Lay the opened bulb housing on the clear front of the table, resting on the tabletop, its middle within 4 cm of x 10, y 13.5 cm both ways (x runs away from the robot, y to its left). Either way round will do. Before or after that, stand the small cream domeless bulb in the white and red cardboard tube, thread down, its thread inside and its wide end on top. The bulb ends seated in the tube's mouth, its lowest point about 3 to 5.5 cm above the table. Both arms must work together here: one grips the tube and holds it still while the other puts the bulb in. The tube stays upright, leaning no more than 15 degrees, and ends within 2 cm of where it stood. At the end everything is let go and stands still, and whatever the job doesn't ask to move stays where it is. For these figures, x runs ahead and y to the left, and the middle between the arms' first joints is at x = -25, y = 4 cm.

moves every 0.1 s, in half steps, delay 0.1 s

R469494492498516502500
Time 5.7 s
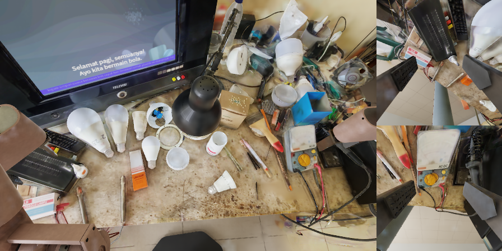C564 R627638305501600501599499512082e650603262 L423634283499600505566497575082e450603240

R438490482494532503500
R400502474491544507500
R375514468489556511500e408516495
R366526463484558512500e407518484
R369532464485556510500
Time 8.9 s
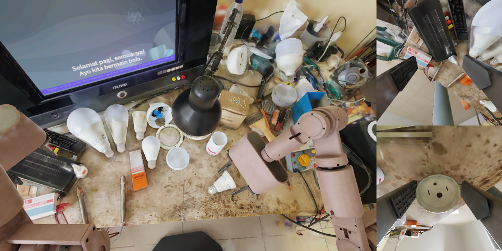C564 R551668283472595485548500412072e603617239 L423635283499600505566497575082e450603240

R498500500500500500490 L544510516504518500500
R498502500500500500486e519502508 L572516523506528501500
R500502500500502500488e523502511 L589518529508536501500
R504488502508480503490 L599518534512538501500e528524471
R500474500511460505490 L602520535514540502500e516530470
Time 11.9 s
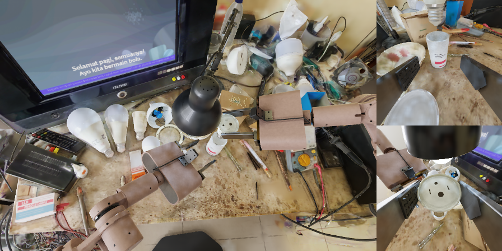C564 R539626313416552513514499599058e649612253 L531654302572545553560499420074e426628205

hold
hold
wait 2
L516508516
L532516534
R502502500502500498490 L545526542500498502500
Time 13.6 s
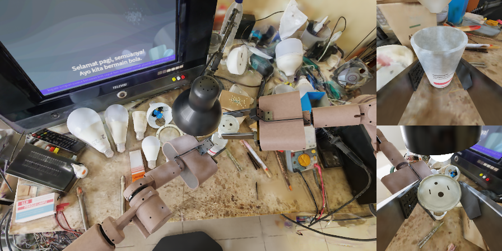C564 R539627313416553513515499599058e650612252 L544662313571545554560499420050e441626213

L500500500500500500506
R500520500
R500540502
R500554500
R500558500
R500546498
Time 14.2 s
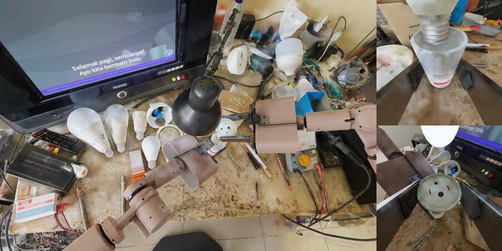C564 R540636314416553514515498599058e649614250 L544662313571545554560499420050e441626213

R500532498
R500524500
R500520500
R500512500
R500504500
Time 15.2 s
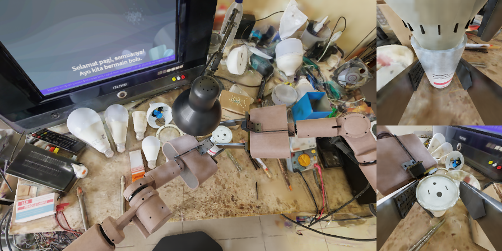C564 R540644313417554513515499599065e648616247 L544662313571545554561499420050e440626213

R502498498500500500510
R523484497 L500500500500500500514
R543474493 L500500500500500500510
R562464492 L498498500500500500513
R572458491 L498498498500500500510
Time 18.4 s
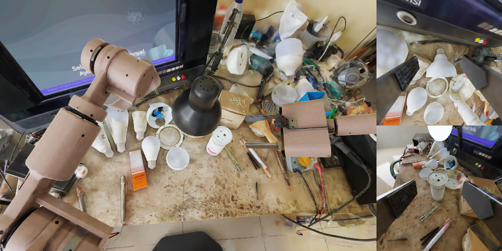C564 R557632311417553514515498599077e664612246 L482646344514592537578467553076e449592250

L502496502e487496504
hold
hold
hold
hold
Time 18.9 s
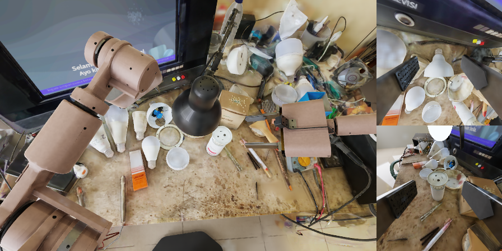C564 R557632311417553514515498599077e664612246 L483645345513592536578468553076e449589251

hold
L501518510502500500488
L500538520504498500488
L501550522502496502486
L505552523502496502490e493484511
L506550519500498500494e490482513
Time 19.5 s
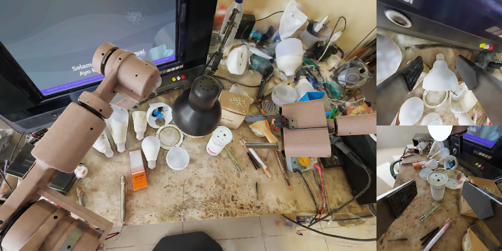C564 R557632311417553514515498599077e664612246 L483653349512592538577467555059e450589252

L504546517
L506540513
L509540509
L510534503
L510530497e498496504
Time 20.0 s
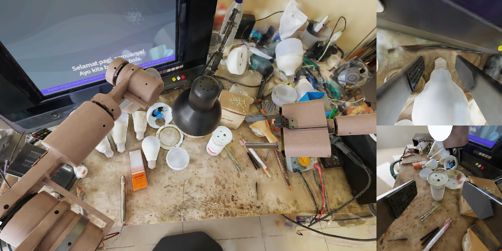C564 R557632311417553514515498599077e664612246 L484665352512592539577467555055e451584254

L506516497e492500503
L502504498
hold
hold
hold
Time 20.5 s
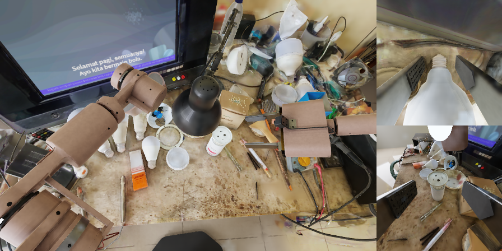C564 R557632311417553514515498599077e664612246 L486667352512591539577467555055e451583255

L500500498500500502492
L500500496500502502492
L500500496500502500489
L500500500500500500491
L498502500500500500489
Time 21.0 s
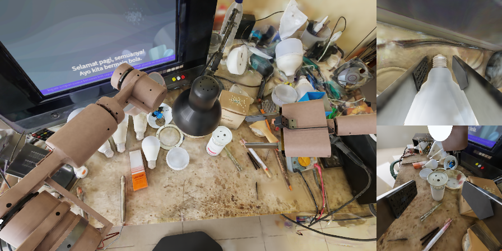C564 R557632311417553514515498599077e664612246 L486667352512591539577467554042e451584255

L500500500500500500491e485494506
L500502500500500500483e485490508
L498502502502500502483
L498472498504506500483
L503444490504512499490
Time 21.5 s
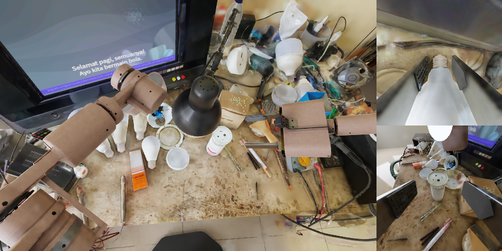C564 R557632311417553514515498599077e664612246 L486666352512591539578467553040e448584255

L499428462504520497490
L500416434504526497490e400536478
L503424408502530496490e402530474
L503440392498534498490
L513460377494538497490
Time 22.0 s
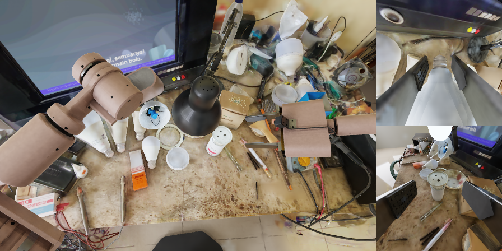C564 R557632311417553514515498599077e664612246 L485644339523589541586462534040e430592250

L522474368492542497490
L537496364492544499490e465530470
L549512363490546499490e483532472
L563536367488546499490
L572548372490546499490
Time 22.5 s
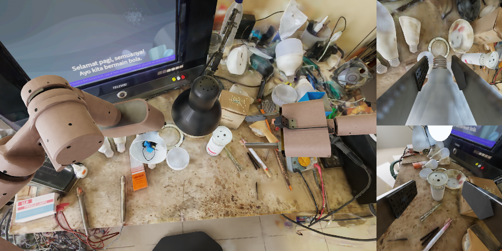C564 R557632311417553514515498599077e664612246 L491638309537589527592462501040e420599242

L575564380492546501490
L577574387494546503490
L569584400495542505490e540548467
L563590411497542506490e547552462
L547580431498532504490
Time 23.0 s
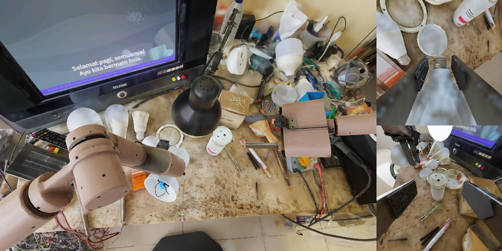C564 R557632311417553514515498599077e664612246 L505652289541590513588464469040e424607236

L528566451498524504490
L516552466498520504490
L512540471498514502490e521520478
L509524473496508501490e521520480
L514512471494504499490
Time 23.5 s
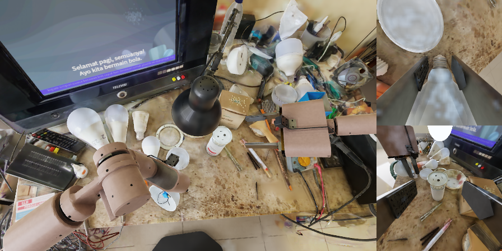C564 R557632311417553514515498599077e664612246 L510666283539591508582469452040e430614231

L513506475496506500490
L511506475496506500490
L511508475494504499490
L511508473494504499490
L508504483
L503502490
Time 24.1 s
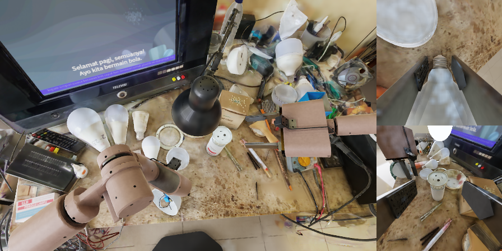C564 R557632311417553514515498599077e664612246 L512667280540592506581468452040e431615230

L503502494
hold
hold
hold
hold
L500500500500500500514
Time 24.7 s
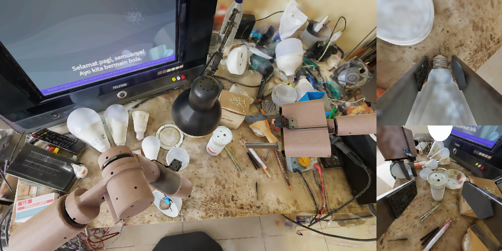C564 R557632311417553514515498599077e664612246 L512668279540591505581467451040e431615230

L500498500500500500510
L500498500500500500513
L498500500500500500508e516510488
L490478499500500500506e513508492
L482456496
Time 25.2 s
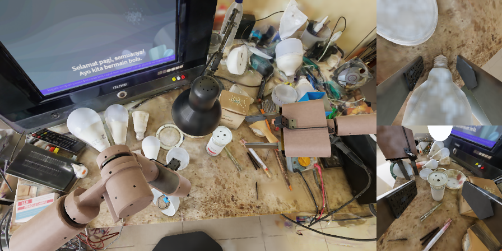C564 R557632311417553514515498599077e664612246 L511667279540592505581468451060e431615229

L474436499502500500506
L466426498502500500505
L472438499500502500505
L478452501e503490510
L488474502e508498503
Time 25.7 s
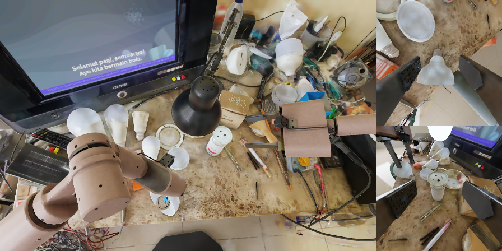C564 R557632311417553514515498599077e664612246 L505652278540592505581467451068e429612233

L498492502
hold
hold
hold
hold
hold
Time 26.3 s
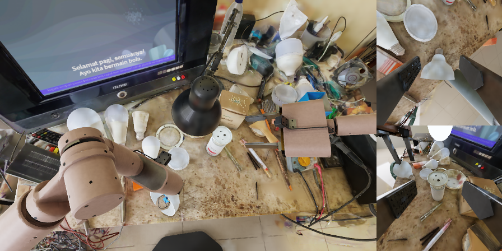C564 R557632311417553514515498599077e664612246 L504649278540592505581467451069e430612233

hold
hold
hold
hold
hold
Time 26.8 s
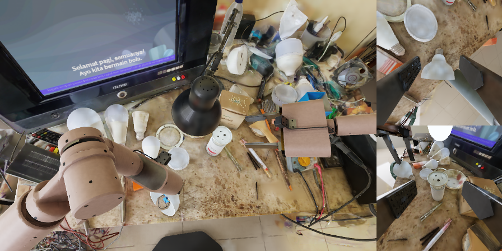C564 R557632311417553514515498599077e664612246 L504649279540592505581467451069e430612233

hold
hold
hold
hold
hold
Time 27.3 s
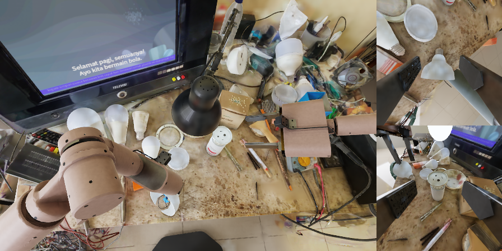C564 R557632311417553514515498599077e664612246 L504649279540592505581467451069e430612233

done
